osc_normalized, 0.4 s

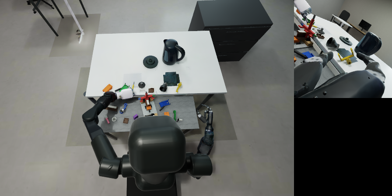R 355 -355 155, 75 66 -4, 58 -63 51, 44, tips -1 95 168, -4 159 182, -10 98 117, -31 99 119, -48 100 120. L 558 171 27, 69 -10 -71, -14 -99 -1, 41, tips -8 107 159, -6 171 168, 8 110 110, 33 113 109, 41 114 111. Camera 40 24 1092, 40 1 -92, -2 -100 -2

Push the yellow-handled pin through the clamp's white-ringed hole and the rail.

[-0.001, -0.001, 0.000, 0.001, -0.001, -0.002, -0.13, 0.000, 0.000, 0.000, 0.000, 0.000, 0.000, 0.000, 0.000, 0.000, 0.000, 0.000, 0.000, 0.000, 0.000, 0.000, 0.005, -0.007, -0.005, 0.020, -0.003, -0.012, 0.16, 0.000, 0.000, 0.000, 0.000, 0.000, 0.000, 0.000, 0.000, 0.000, 0.000, 0.000, 0.000, 0.000, 0.000, 0.000]
